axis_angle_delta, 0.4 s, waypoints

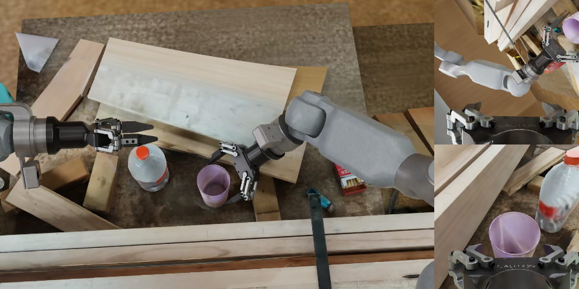R 456 7 94, -24 67 -71, 94 34 0, 101. L 481 116 376, 4 -99 -16, 56 16 -81, 101. Camera 111 25 1297, 35 -2 -94, -6 -100 0

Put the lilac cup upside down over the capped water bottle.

right position: -0.1 0.3 -0.1; rotation: 0.25 -0.40 0.88 0.6; gripper: 3.1
left position: -0.1 -0.4 0.9; rotation: -0.86 0.51 0.01 6.4; gripper: 10.1
